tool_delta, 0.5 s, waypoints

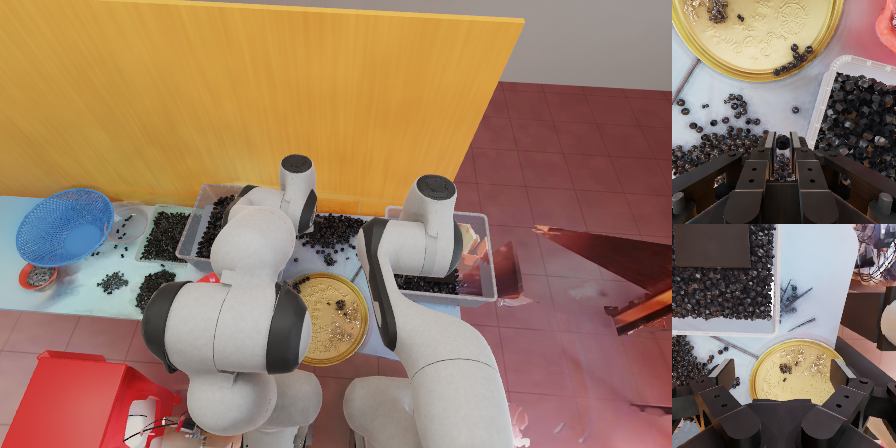R 176 857 399, -2 100 0, -7 0 -100, 85. L -92 979 554, -4 100 0, -99 -4 -10, 12. Camera 1178, 1 86 52, 100 -1 0

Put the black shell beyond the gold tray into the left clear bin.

L449620527504502465488
